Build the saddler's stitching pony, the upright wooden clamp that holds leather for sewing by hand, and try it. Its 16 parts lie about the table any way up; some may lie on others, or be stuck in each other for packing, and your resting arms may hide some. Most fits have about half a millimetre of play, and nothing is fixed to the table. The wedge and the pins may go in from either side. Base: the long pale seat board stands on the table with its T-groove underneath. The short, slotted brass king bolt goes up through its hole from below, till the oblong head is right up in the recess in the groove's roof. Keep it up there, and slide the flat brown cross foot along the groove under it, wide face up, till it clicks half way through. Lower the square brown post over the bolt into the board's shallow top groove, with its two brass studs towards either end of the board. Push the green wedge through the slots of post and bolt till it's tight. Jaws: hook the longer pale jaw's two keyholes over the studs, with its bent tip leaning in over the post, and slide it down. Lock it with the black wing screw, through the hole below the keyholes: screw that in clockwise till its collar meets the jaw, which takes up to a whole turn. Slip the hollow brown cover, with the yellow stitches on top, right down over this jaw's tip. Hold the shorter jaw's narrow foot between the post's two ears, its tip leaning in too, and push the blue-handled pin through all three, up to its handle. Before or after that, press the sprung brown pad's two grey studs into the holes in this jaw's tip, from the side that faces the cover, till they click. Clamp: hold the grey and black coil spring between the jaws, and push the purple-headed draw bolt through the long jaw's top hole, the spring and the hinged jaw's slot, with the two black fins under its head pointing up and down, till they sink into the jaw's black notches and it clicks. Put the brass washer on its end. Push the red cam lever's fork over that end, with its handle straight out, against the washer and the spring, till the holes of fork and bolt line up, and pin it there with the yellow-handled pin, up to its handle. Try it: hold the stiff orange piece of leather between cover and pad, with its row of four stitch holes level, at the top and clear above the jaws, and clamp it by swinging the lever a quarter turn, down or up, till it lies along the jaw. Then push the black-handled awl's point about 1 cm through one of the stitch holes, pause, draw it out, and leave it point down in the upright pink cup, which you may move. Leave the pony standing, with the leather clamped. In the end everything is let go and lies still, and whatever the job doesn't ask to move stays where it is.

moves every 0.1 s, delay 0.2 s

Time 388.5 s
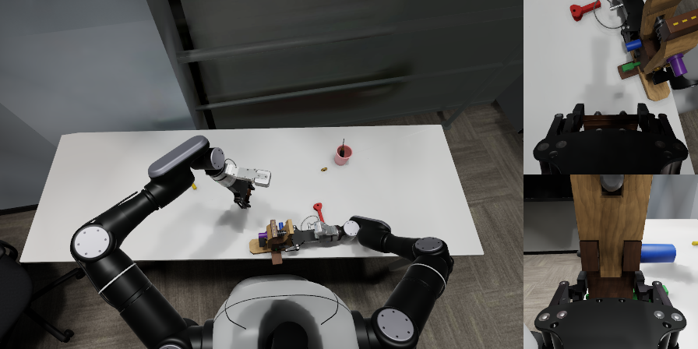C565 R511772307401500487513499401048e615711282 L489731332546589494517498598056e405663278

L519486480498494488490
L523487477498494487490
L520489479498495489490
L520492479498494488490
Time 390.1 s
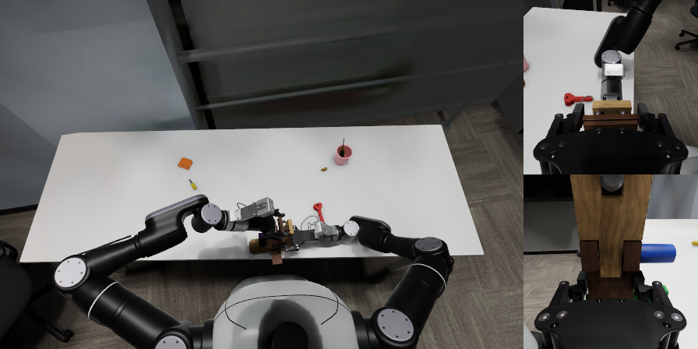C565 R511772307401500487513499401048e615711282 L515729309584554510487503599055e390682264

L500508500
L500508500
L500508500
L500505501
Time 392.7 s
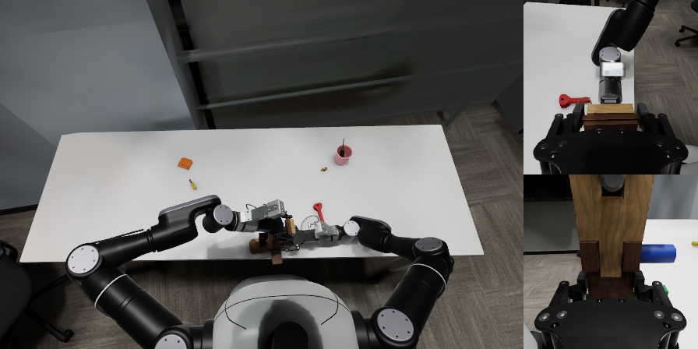C565 R511772307401500487513499401048e616711281 L522733309582556508488503599055e395682271

L504499501
L500500500
R499502499 L500500500
R499502499
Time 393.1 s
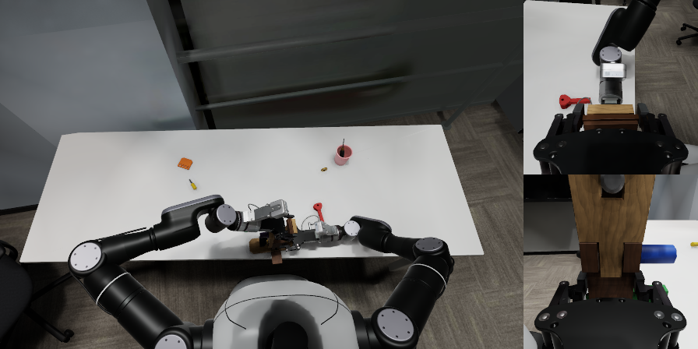C565 R511772307401500488512499401048e616711281 L523733310582557509488502599055e396682272

R498502499
R498502499
R499502499 L498500500500500499490
R499502499 L495500499
R499502499 L493501499500500498490
L492501499500500497490
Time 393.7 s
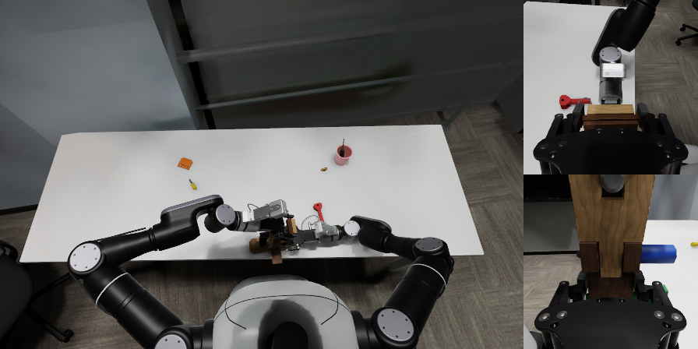C565 R511772307401500488512499401048e616711281 L522733309582556509488502599055e395682271

L492500499500499495490
L492500498500499494490
L493500498500500495490
L496500499
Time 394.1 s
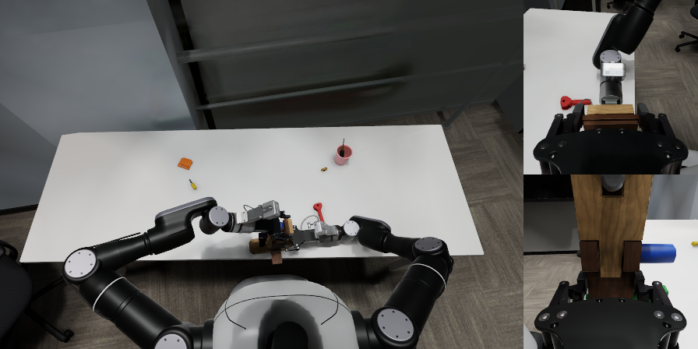C565 R511772307401500487513499401048e615711282 L519733309586550510488502599055e392684267

hold
hold
hold
L502501500500500503490
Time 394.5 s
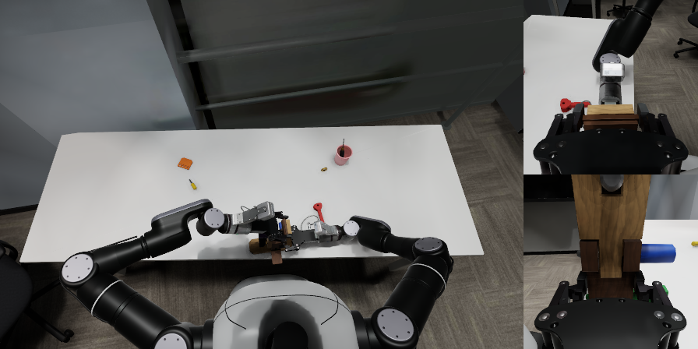C565 R511772307401500487513499401048e615711282 L518733309587549509488503599055e392684267

L505501501500500506490
L506501500500500506490
L503501500
hold
hold
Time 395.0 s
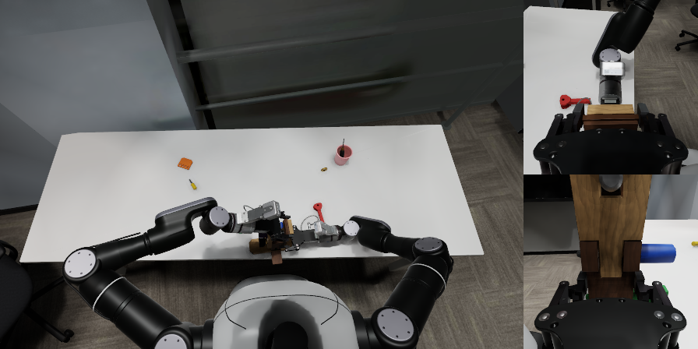C565 R511772307401500487513499401048e615711282 L520733309584554509487502599055e393683268

hold
L500500501500500500514
L500500501500500500511
L500500501500500500510
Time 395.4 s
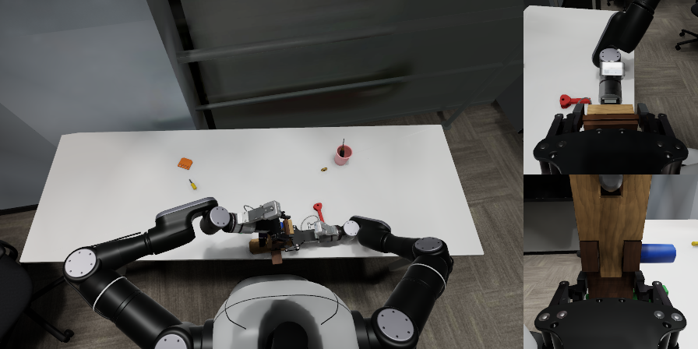C565 R511772307401500487513499401048e615711282 L520733309584554509487502599056e393683269

hold
hold
hold
hold
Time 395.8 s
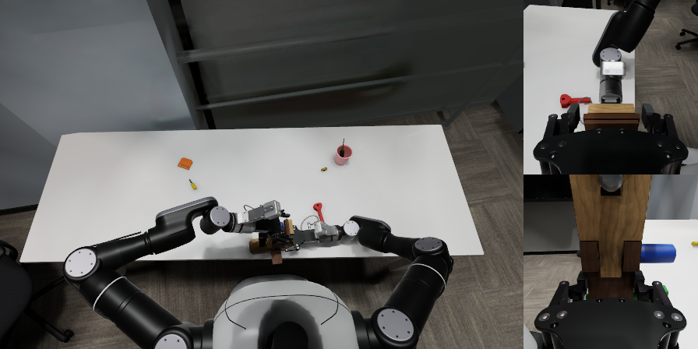C565 R511772307401500487513499401048e615711282 L520733309584554509487502599065e393683269

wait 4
R500500500500500500516
R500500500500500500516
R500500500500500500514
hold
hold
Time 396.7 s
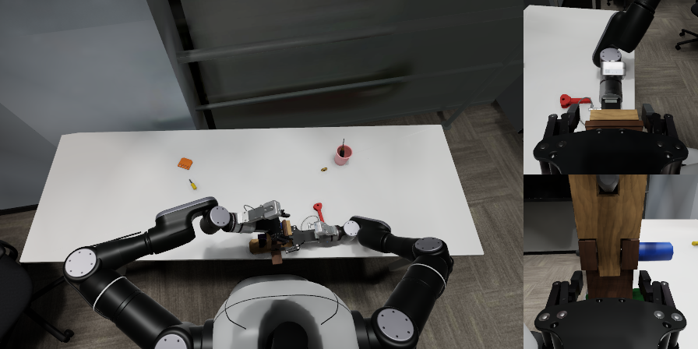C565 R511772307401500487513499401063e615711282 L520733309584554509487502599065e393683269

hold
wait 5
R516490502 L489486497
R532480504 L478472494
R529486511498505497500 L470472500503501503500
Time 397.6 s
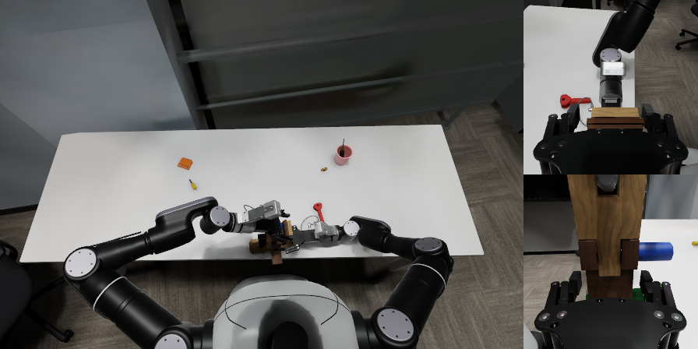C565 R515770307401500487513499401063e618708280 L517730308584554508488503599065e391682265

R516494513495508493500 L467481506506503506500
R509497509495507493500 L471487508506502506500
R508497510496507494480e513490487 L470490512506502507465
R508500512495508493480e512491487 L467493513507504509465
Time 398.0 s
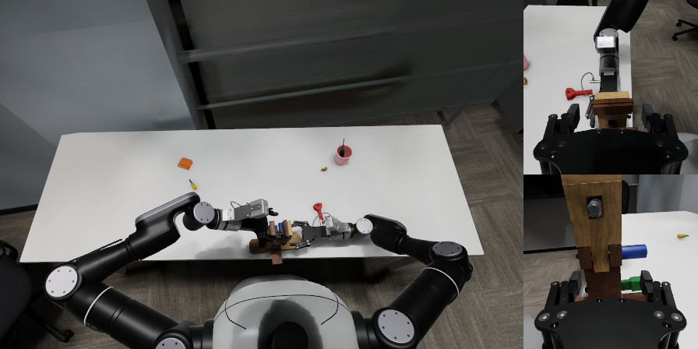C565 R522767311400507495504493400063e624703276 L507724309580559509492497600065e387679258

R508499515495510493487 L464493516508504509475
R509499516495509492500 L465495516507504508493e495501489
R509500517495508492500 L465496517506504508500e496502492
R510500518495509493500 L466497517505504508500
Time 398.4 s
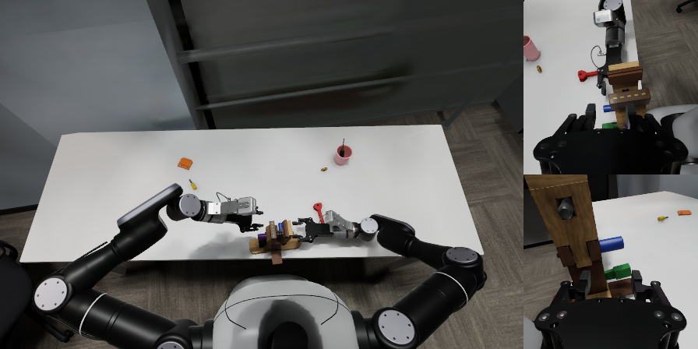C565 R526768318402520508489485402044e628698272 L491722314572569509501486599031e385677253

R506499511497506496500 L478498511503502505500
R507500512496506495500 L478499512504502505500
R510502518495508493500 L471502514504504507500
R513501523495509493500 L466502519505504507500
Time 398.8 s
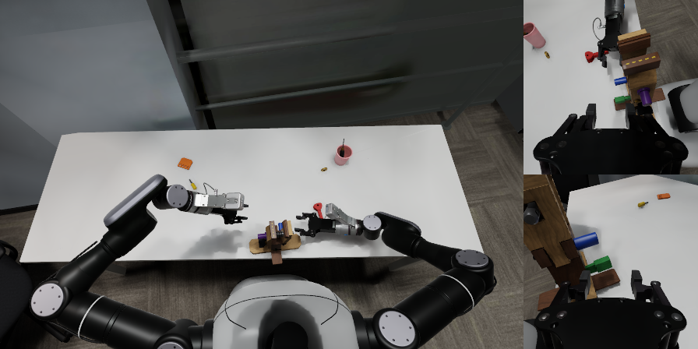C565 R529769324406529516478481404044e630695270 L481721318565575509509481598031e385677252

R508500514497505496500 L478501512503502504500
R508499516497505495500 L479503512502502505500
R511501521496508493500 L473505515504505507500
R513499527496509493500 L468505519504505508500
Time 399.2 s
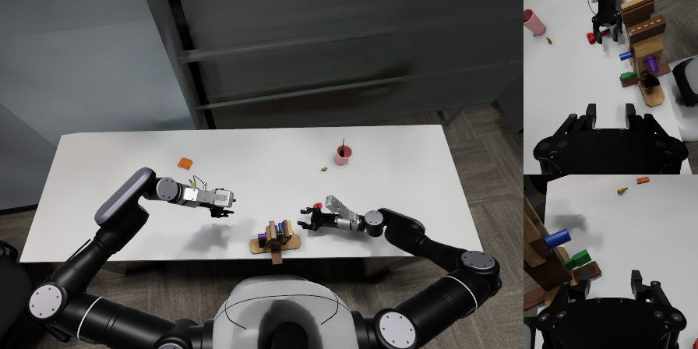C565 R532771329410538521469478407044e631693269 L472722323560579509515477596031e385676251

R508499517497506496500 L479503512502502505500
R509499518497506495500 L480505513502503505500
R512502522496508493500 L474508516503505507500
R514500527496509493500 L469509520504505507500
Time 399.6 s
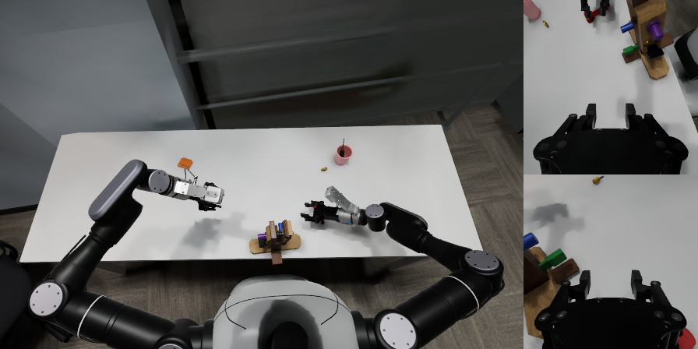C565 R536772337416547527458476413044e631691269 L461724329553584510523474594031e385675253

R509499518497505496500 L481506512502503504500
R509499518497505495500 L481509512501503505500e504490505
R512501523496507493500e498502503 L476512516502506507500e506488508
R514500528496509493500e497503505 L470513521503505509500
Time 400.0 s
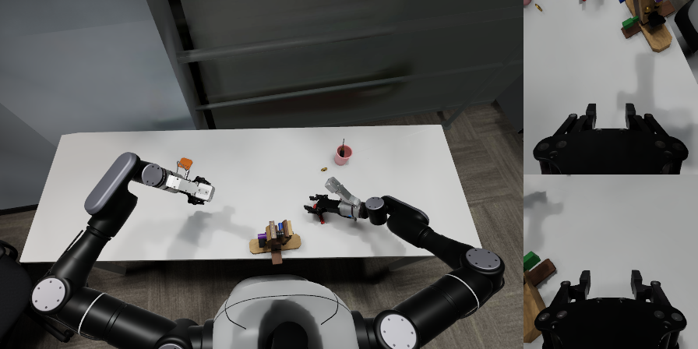C565 R541773345424556532448475419044e631690270 L452727334547588509532473591031e387674255

R508500519498506496500 L481508513502503506500
R508501517497506495500 L483511512502504505500
R512501522495508493500 L477515516502506507500
R514499527496508493500 L473519519502506509500e510489514
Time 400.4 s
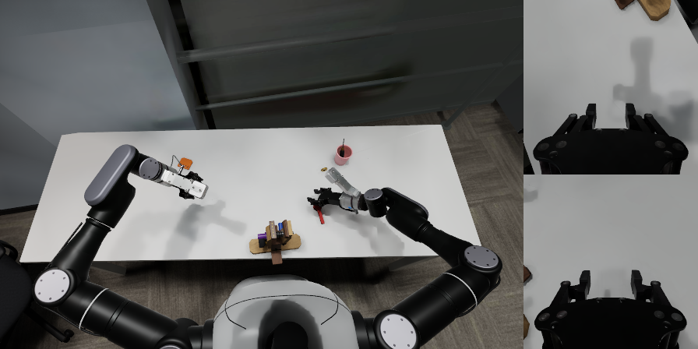C565 R545774353433564536437476426044e629690273 L443731341539591510541473587031e389671259

R508499519498505496500 L484513512501503506500e509486509
R509500518497506495500 L484514513501504506500
R512501520495508493500 L481518517502507508500
R512499525496509493500 L477524519502507509500
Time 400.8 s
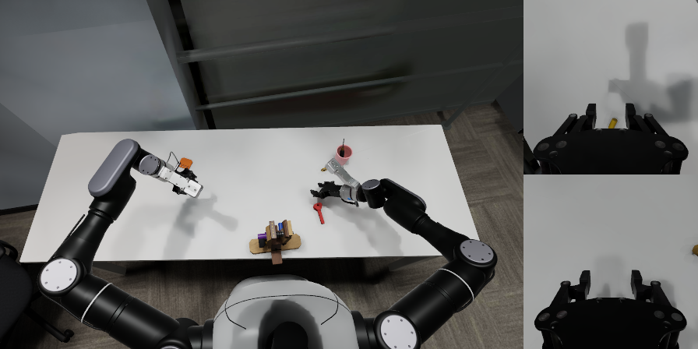C565 R550775361442572538429478434044e627689276 L435737347531595510550475583031e392668263

R507499517498505496500 L486516512501504506500
R507500516497505495500 L488519511500504506500e512494513
R511501519495508493500 L488525515501507508500e515495518
R511499523495509492500 L483530516501508510500
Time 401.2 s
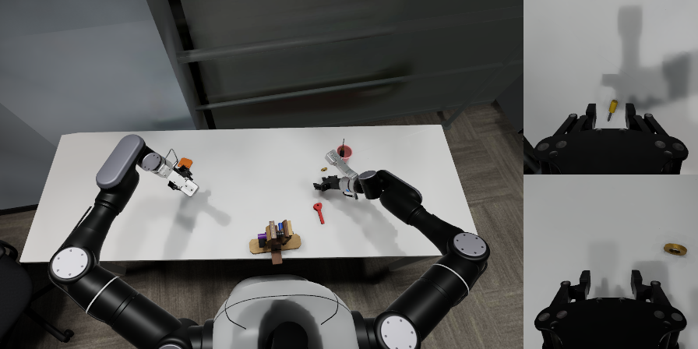C565 R554776368453579539421481442044e623689281 L428745353523597510559478577031e396668269

R507498515498505496500 L491519509500504506500
R505498513498505496500e492504508 L494522508500504506500
R509501515495508493500 L495529512501507508500
R507501518495509492500 L495537511499509510500
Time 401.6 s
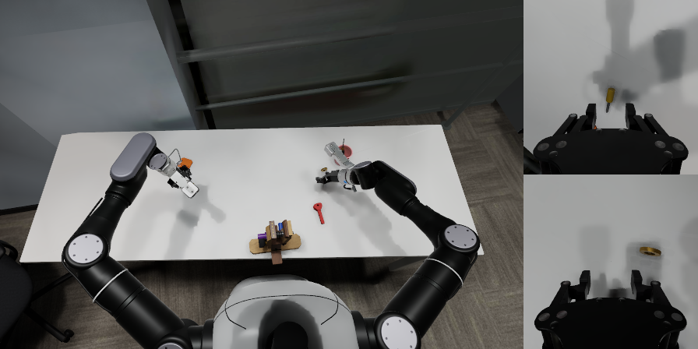C565 R558777375464585539414486451044e618689286 L424753359513599510568484572031e401669275

R504499512497505496500 L497523505499505506500
R504499510497506496500 L501522504499504506500
R506500510496508494500 L501526507500505507500
R503500511496507494500 L503529505499506507500e511519512
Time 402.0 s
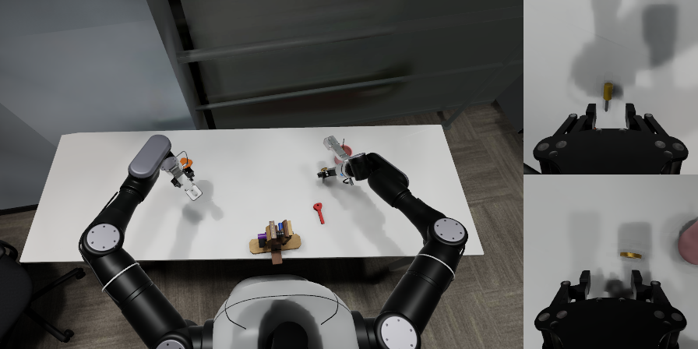C565 R561778380478591536408493462044e612690291 L422765363502600509576493564031e406674282

R503499509497505496500 L501522503499505506500e506518508
R503502507498504497500 L504518502500503502500
R502504506499503498500 L503515502500502501500
R501505504499502498500 L501513501
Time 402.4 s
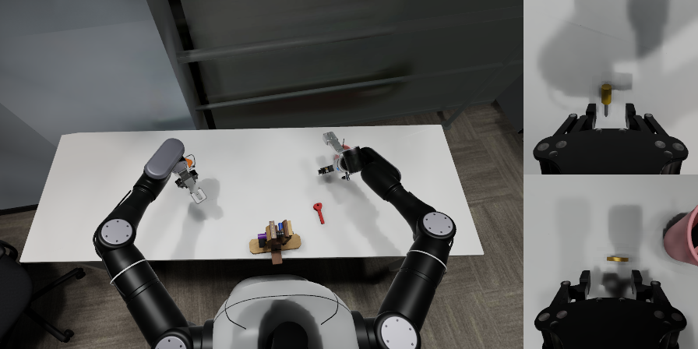C565 R563778383486593534405497468044e608690294 L423773364496600509580498559031e409678285

R501504503498502499500 L501510501
R500504502499502499500 L500509500500501501500
R501504502 L499508501
R500504502499501499500 L500509500
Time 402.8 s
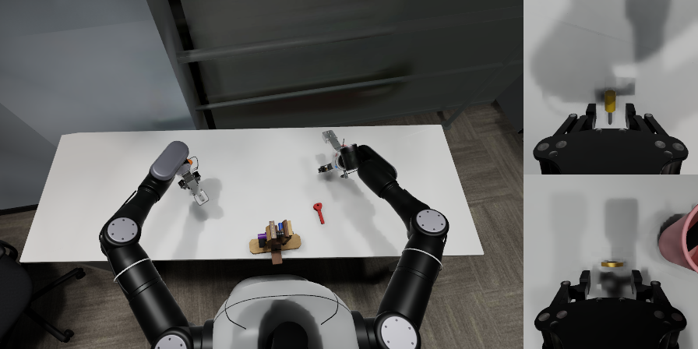C565 R563780385489594533404499471044e605691296 L424777365495599509581499558031e411680286

R500504503e492497505 L500508500499500501500
R500503501499501499500 L500506500
R502501501 L500503500
hold
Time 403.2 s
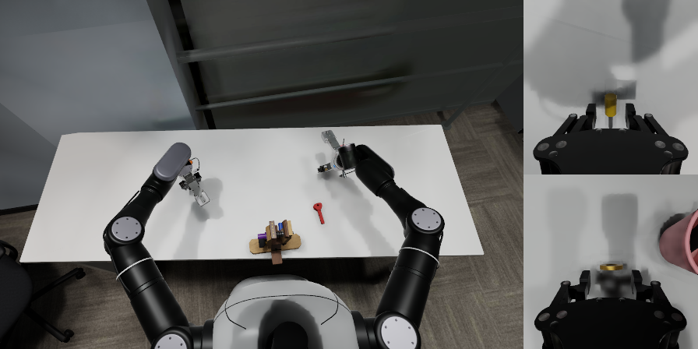C565 R563781385490594532404500472044e603691297 L424780365494599508582500558031e412682287

hold
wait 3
R500506501 L499507501
R500511502 L499512501
R500512502 L499513500500501501500
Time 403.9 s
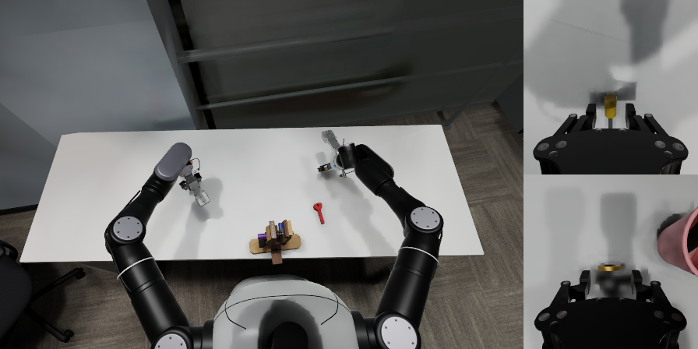C565 R563781386491594532404500473044e602691298 L424781365494599508581500558031e412683288

R500510502 L499510500
R500509502 L499509501
R500508501 L499508501
R500508501 L499508500
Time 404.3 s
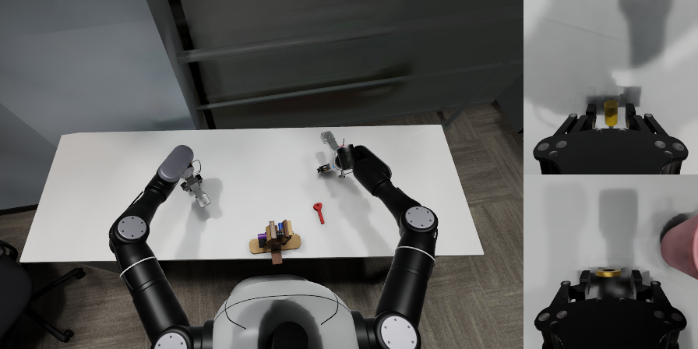C565 R563786387491594532404500473044e600693299 L423785365494599508582500557031e414685289

R499508501 L499508500e499508499
R499508501 L499508500
R500505501 L501505500
R500503500499500500460 L500501500501499500469
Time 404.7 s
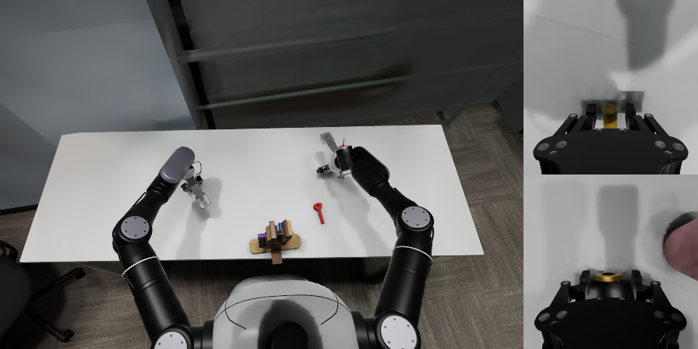C565 R563788387491594532404500473044e599694299 L423789366493599508582501557031e414687289

R500501500500500500460 L501499501501500500469
R500501500500500500469 L500499501500500499481
R500501499500500500473 L500499501500500499486
R501501499500500500473 L500499501500500500486
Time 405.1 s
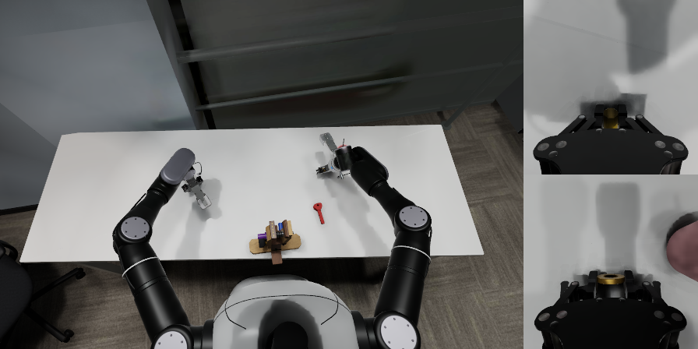C565 R563789387491594532404500473028e598694299 L423789365494599508582500558014e414688289

R500501499500500500473 L501500500500500500486
hold
hold
hold
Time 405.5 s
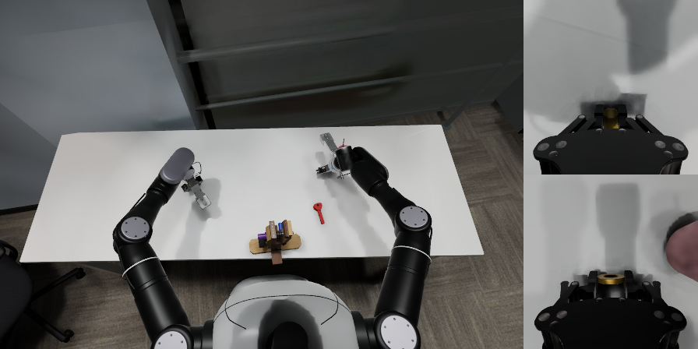C565 R563788387491595531404500473028e600693299 L423788365494599508582501558014e412686288

hold
R499484496 L499481498
R498468493499499500490 L497462497
R493468490499491502490 L495460498501493495490
R490480486498484503490 L495471495500486490490
R490488476497481503490 L493478491498483488490
R488487473497481503490 L494477491498483488490
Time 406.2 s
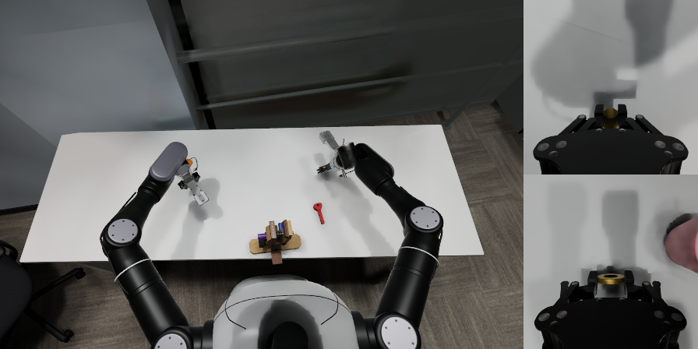C565 R560780381484595526409497458028e604688297 L422775363502600507574494567014e407681284

R486486470497483502490 L496479491498485490490
R486485469498484502490 L498481491497487491490
R488488475498488502490 L499485493497490492490
R489488476499489502490 L500487494498490493490
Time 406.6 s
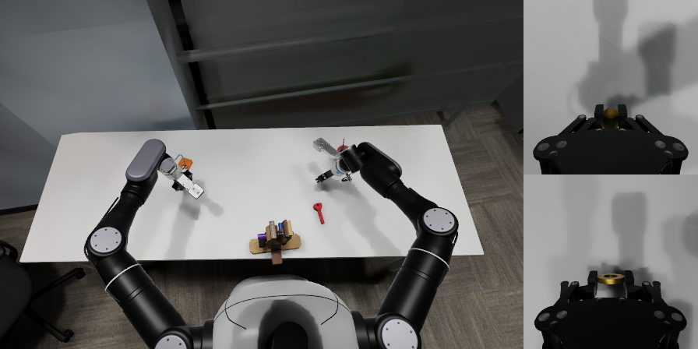C565 R556775369477595518421492440028e609683294 L422768359514599505559488580014e402680280

R487486472498487501490e507482493 L501487493497489493490
R486485471498487502490e507481494 L502486492497489493490e495490493
R486484472499487502490 L503487493497490493490e496488494
R487485470499488501490 L502488492496490494490
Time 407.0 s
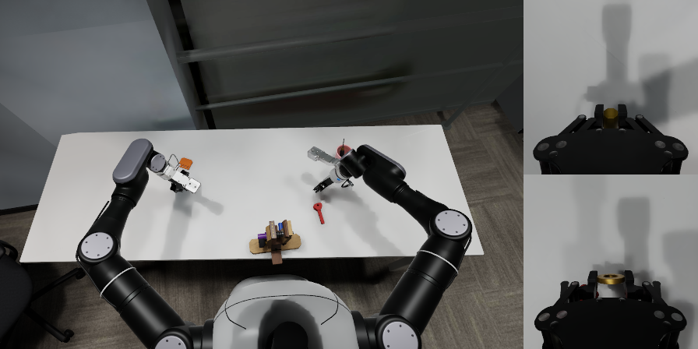C565 R550770357471595510434488426028e613677291 L423762356525597504543485589014e399678276

R485485469498487502490 L503488491495490493490
R490490481499492501490 L502493494497494496490
R491490482499492501490 L503493495497493496490
R488487474499489502490 L507491493496491494490
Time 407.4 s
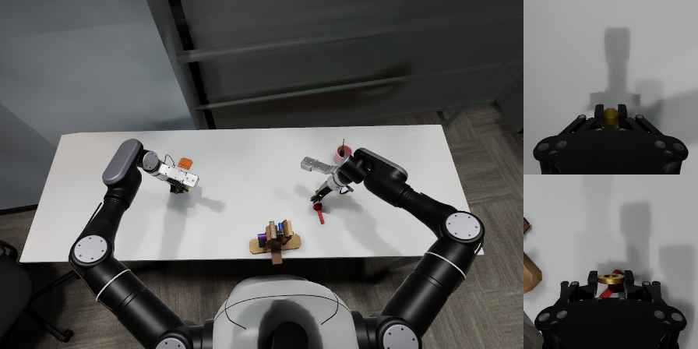C565 R546766346469595503446485417028e615673288 L425759353532595502531487594014e398676274

R485484470498488502490 L507489492495490493490e497491494
R491490482499493501490e500488497 L504493495497494496490e499490497
R491490481499492501490 L504494494497494497490
R489488474499488501490 L510491492495491494490
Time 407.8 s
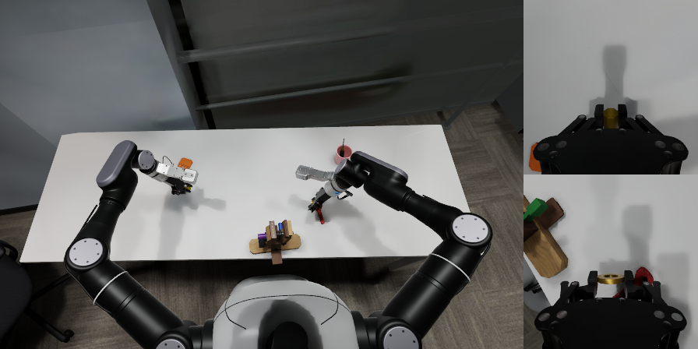C565 R542762336467594496458482411028e616670287 L427756351540592501519491598014e396675272

R485485471499487502490 L509490490494490493490
R486486472498486502490 L511490491493490492490
R486486470498484503490 L514490490492489492490
R488489477498488502490 L512493491494492494490
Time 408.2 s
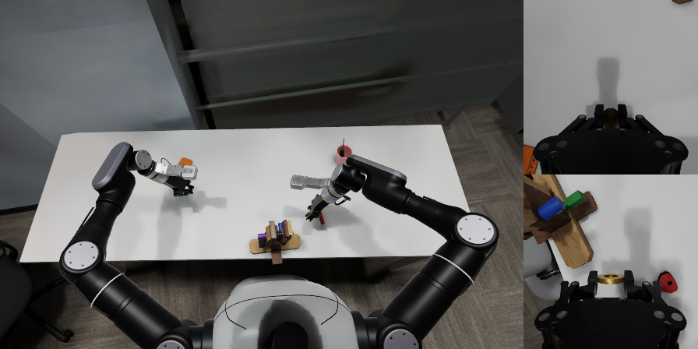C565 R537757326466593488473478406028e616666286 L431752348548588500506497600014e395674270

R488490477498487502490 L514492490493491493490
R487489474498482502490 L518490488490488491490
R487490474497480503490 L522489487488487490490e497498495
R489491477497481503490 L523490487488488490490e497498495
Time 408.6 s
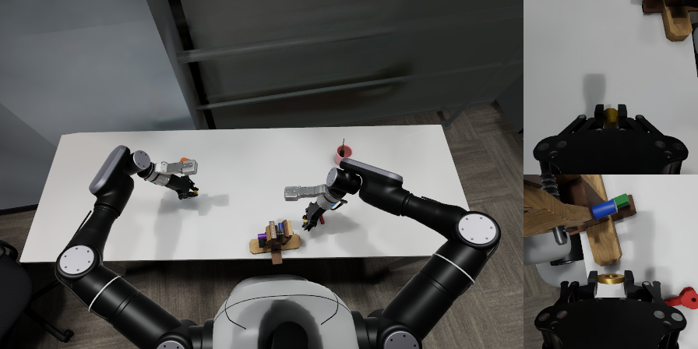C565 R532753315467592478495474403028e614663287 L438749344557582498491509599014e393674268

R487495486499489501490 L523493487487488491490
R483497494500497500490 L524494487487488491490
R488498498 L526495487486489491490
R496499500 L527495488486489490490
